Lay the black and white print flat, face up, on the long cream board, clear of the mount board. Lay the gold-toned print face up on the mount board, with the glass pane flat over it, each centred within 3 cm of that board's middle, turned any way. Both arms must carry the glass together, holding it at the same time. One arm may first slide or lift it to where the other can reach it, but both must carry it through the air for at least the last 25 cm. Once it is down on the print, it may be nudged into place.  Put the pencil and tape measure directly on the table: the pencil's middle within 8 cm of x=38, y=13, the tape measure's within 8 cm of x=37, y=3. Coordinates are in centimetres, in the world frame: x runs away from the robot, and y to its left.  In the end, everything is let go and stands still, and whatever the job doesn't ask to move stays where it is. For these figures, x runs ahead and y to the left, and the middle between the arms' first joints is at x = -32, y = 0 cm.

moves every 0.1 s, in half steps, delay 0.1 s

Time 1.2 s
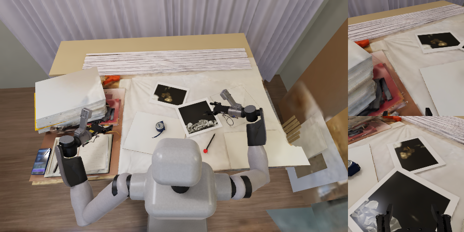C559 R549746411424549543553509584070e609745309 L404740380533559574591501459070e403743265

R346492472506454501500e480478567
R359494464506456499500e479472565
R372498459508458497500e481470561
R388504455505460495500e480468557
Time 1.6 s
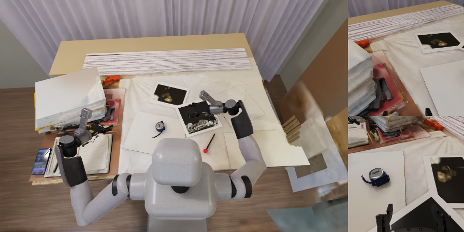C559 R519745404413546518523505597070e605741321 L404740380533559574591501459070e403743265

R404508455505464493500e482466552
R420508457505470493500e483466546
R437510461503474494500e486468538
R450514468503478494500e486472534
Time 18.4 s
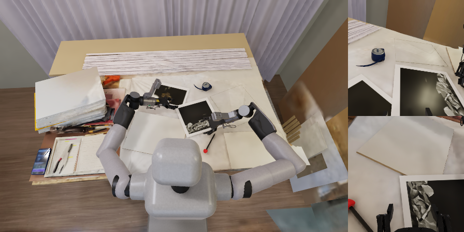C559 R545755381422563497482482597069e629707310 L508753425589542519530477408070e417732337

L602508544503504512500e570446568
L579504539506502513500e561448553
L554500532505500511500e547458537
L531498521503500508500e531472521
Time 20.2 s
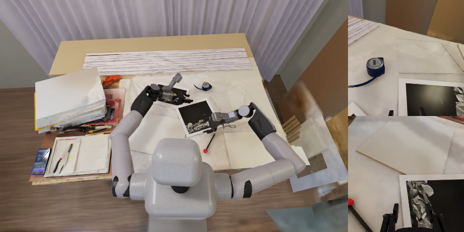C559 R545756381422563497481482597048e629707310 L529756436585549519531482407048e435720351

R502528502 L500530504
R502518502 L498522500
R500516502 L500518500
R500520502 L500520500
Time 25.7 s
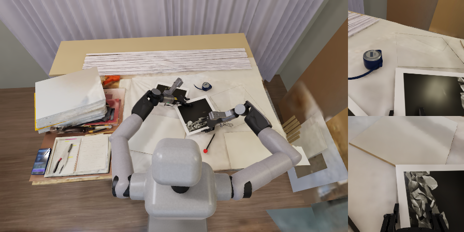C559 R543762385423563494479484596047e626704318 L530762433584550520533483407048e433724349

R501470512 L509468491
R499476510e502480502 L509474491
R499484510e502482502 L511484491
R501490512 L511488491
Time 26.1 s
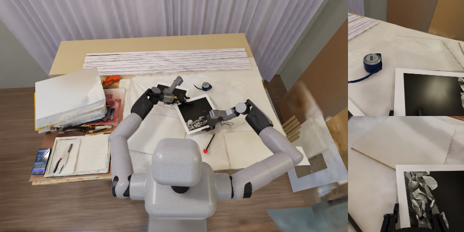C559 R543758385423563494479484596047e626702317 L530758433584550520533483407048e432723350

R501494510 L509492491
R501494510 L509492491
R501494510 L509492491
R501494510 L509492491
R501494510 L509492491
R501494510 L509492491
R501494510 L509492491
R501494510 L509492491
R499494510 L509492491
R499494510 L509492491
R501494510 L509492491
R503494508 L513492488
R506494503 L516490484
R514492496 L526490479500506498500
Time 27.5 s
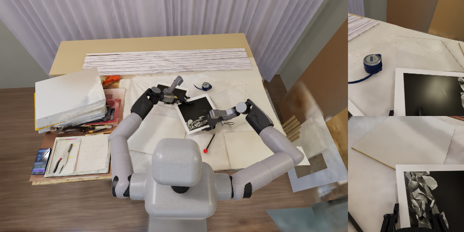C559 R544758385423563494479484596047e627701317 L530758433584550520533483407048e432723350

R521492489502504500500 L529490474500506498500
R517492492 L527492477
R517494492 L527494477
R519494490502504500500 L529494474
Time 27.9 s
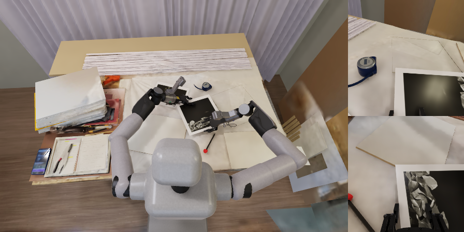C559 R547757382423563495480483597047e628701313 L534757430584550520532483407048e432723350

R524494485 L533492472500506496500
R523494487 L531492474500506496500
R521496488 L531492474
R520496486502504500500 L531492472
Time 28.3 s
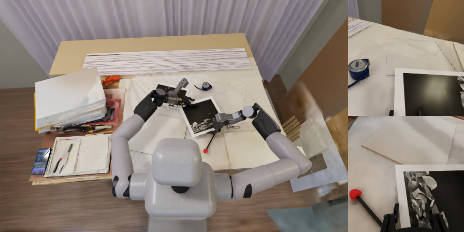C559 R551756379423563496481483597047e630700308 L538757427585550519530483406048e433724349

R522498485 L533492470
R525498487 L533494472500504498500
R522500485 L533494470498506498500
R519500490500502500500 L527494475
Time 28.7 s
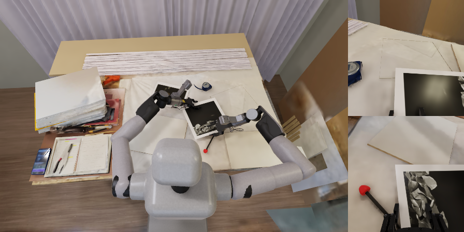C559 R555756375423563498483483597047e632699303 L543757423585550518530483406048e434726349

R519500490 L527494475
R521498488500504500500 L529494472
R522498483 L533494470
R522498483 L533494470500506498500
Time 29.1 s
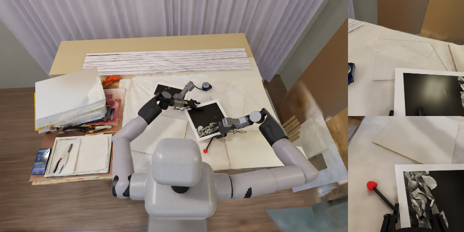C559 R559756372423564498484483597047e633698298 L547757420585550517529483406048e435727349

R520498486500504502500 L533494470500506498500
R520498486 L533494470
R515500490 L525496475
R517500490 L525494475
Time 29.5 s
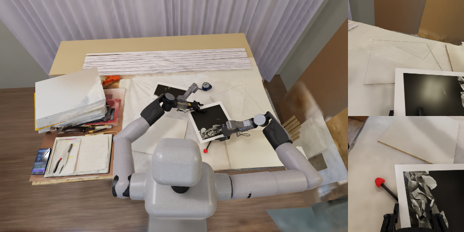C559 R563756368422563499485483597047e634698293 L551756417585550517528484406048e437728349

R519498488 L529494472
R522498485502504500500 L533494470500506496500
R520498486 L532494468500506496500
R522500485 L531494468
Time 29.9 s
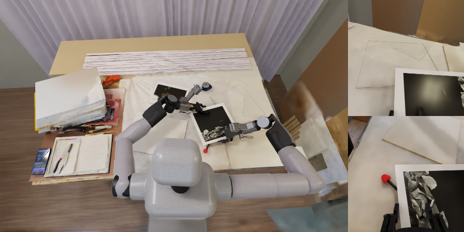C559 R566756365422563500486483597047e634697289 L555756414585550516528484405048e439729348

R522500485 L531496468
R517498490500504500500 L525494475
R515498490 L525494475498506498500
R519498488 L529494472498506498500
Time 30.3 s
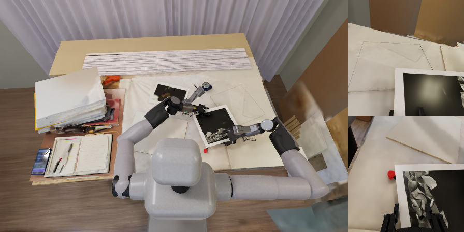C559 R570756362422563501487483598047e635696285 L559756410585550516527484405048e440730348

R522498485 L533494470
R522498485500504500500 L531494468
R520500486 L531496468
R520500486 L532496468
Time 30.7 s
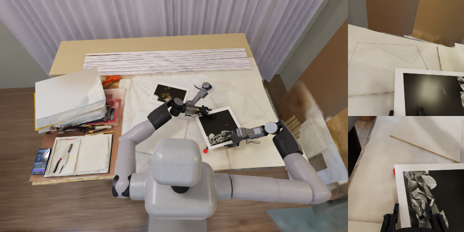C559 R574756358423563502488483598047e634695280 L564756407585550515526484405048e443731348

R515498490 L525494473
R515498490 L525494473498506498500
R519498488502504500500 L527494471498506498500
R522498485 L531494468
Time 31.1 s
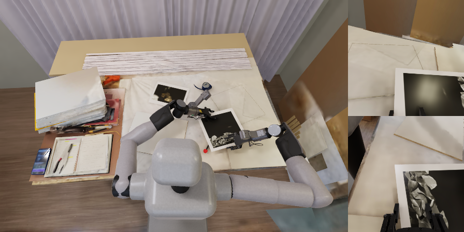C559 R577756355423563502489483598047e634695277 L567756404585550514525483405048e445732348

R522498485 L531496468
R520498486 L532496468
R522498485500504500500 L532496468500506498500
R517500492 L523496473500506498500
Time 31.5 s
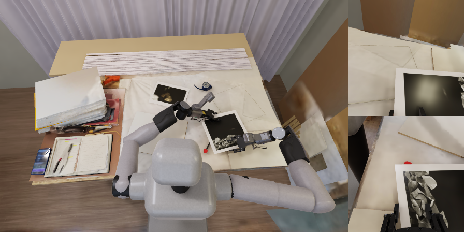C559 R581756351423563503489483598047e634694273 L572756400586550513525483405048e448733347

R517500492 L523496473
R519498490 L527496471
R525498487500504500500 L532494466e511494505
R523498487 L531496468498506498500e511490507
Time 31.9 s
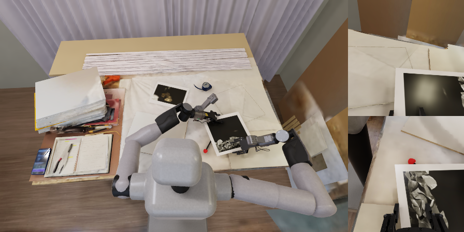C559 R585756348423564503490483598047e633693269 L576756397586550513524483404048e450733347

R523498487502506502500 L531494468500506498500
R525498487 L531494468
R519500492e497478494 L525494471
R517500492 L523496471498506498500
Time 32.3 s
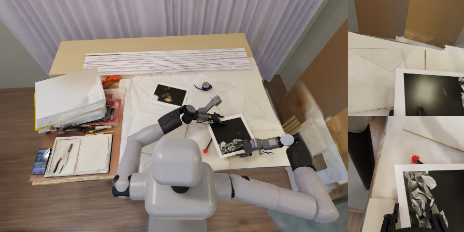C559 R589756345422563505492482598047e632691266 L580756394586550512523484404048e452733348

R521500488 L527496469498506498500e513492505
R525498487500504500500 L530496466498506498500
R525498487 L531494468
R523498487 L532492466
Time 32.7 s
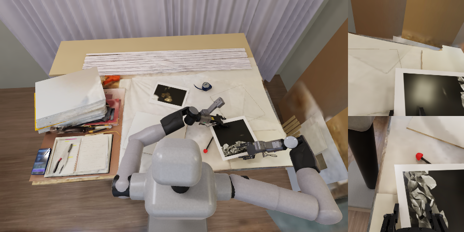C559 R592756341423563505493483598047e631687264 L584756390586550511522483404048e455732348

R524500485500504500500 L532494466
R517500492 L523496471
R517500492 L523498471498506498500e509490505
R519498492502504500500 L527500471e511488507
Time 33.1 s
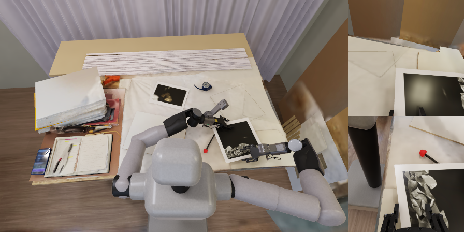C559 R596756338423563506494483598047e630683263 L588756387586550511522483404048e458733348

R525500487 L530498466
R525500487 L530498466
R525502487500504500500 L530498466
R523502487 L528500466498506498500
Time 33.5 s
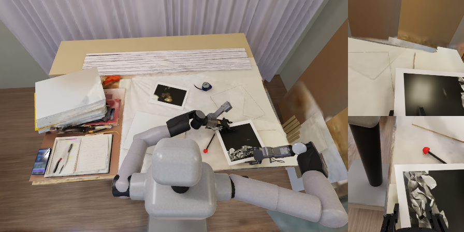C559 R600756334423563507495483598047e629680263 L593757383586550510521484404048e460732348

R521506489 L527504469498506498500e514492502
R517510494500504500500 L523508471e512492503
R514512496 L521510473
R514512496e500482514 L519508476
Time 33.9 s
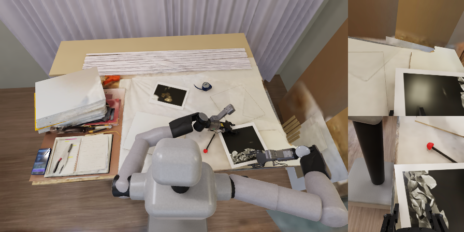C559 R604758331423564507495484599047e629677263 L597759380586550509520483403048e463731348

R512510499e498478516 L517508476
R512508497500504500500 L517508476
R508506501 L514504480e506490503
R506506503 L510504483e505488505
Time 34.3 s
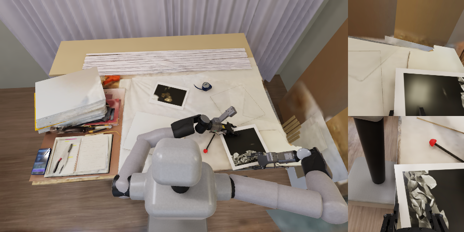C559 R606761329423564507496484599047e629675266 L599761378586550509520483403048e465732347

R505508507 L508506485
R503510508 L506508485
R501510506e502492514 L508506485
R501508506e502490514 L508504485
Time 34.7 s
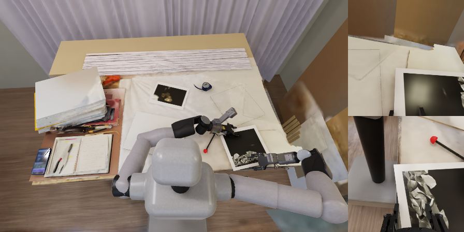C559 R606762329423564508497483599047e629675266 L599763378586550509520483403048e465731348

R502508504 L508504483
R503508506 L508504483
R503506506 L508504485e502492504
R501506506 L508504485e503490506
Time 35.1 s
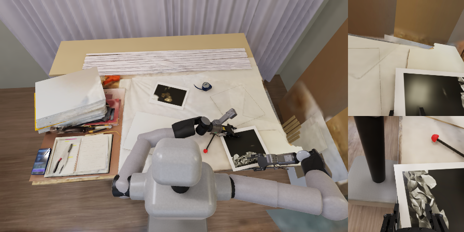C559 R607764328423564508497484599047e629674268 L600764377586550509520483403048e465731348

R501506508 L507504487500506500500
R501506508 L507504487
R501504508 L507500487
R501504508 L507500487
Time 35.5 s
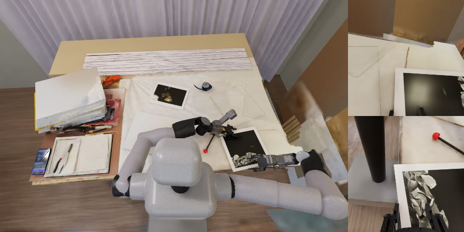C559 R607766328423564508497484599047e630675269 L600766377586550508519483403048e466730348

R501506508 L505502487
R499504508 L505500487
R499504508e501496510 L505500487
R499504508e501496510 L505502487
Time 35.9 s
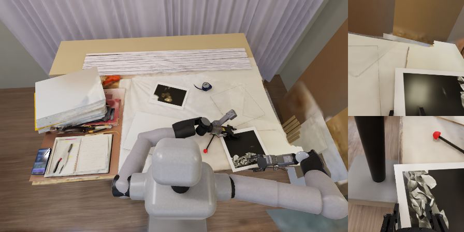C559 R607767328423564508497483599047e630675269 L600767377586550508519484403048e466730348

R501504506 L504502485
R501500508 L504500485
R501498510 L505498487
R501498510 L505498487
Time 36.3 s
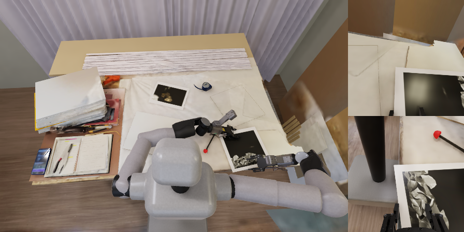C559 R607767328423564508497484599047e630675270 L600768377586550508519483403048e466730348

R501498508 L505498487
R499498508 L505496487
R499498508 L505496487
R499498508 L505498489
R499498510 L505498489
R499498510 L505498489
R499498508 L505496487
R501498508 L505496487
R501498508 L505496487
R502496502 L503496494
R502494496 L502494500
R503490492 L502490504
R501488492 L501486508
R501482490 L499476512
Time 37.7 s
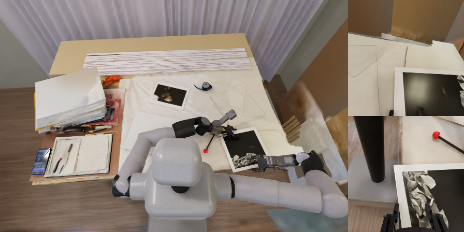C559 R607766328423563509498483598047e629674269 L600767377587550506517482403048e466729348

R501474490 L500468514
R503480490 L500470514
R503480488 L497470512
R503476488 L496468515
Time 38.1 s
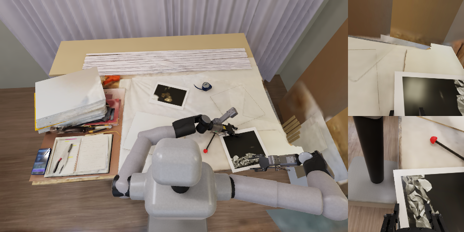C559 R607762327423563510498482598047e628671268 L601763377587550505516482403047e466728349

R503474490 L496464517
R503482490 L496472519
R503482490 L496472517e493476513
R501476490 L496468515e493474513
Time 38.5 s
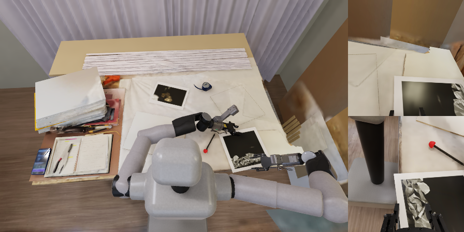C559 R608757326423563510498482598047e627668266 L601758378587549505516481403047e466726350

R501480492 L496472517
R501492492 L495484513
R501500492 L495492513
R501502492 L495494513
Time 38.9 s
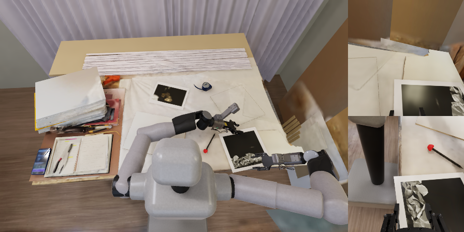C559 R608753326423563510498482598047e626666265 L601754378587550505516482403047e466723352

R501502492 L495496513
R501502492 L495496513
R501502492 L495496513
R502502496 L495496513
R500502496 L497496512
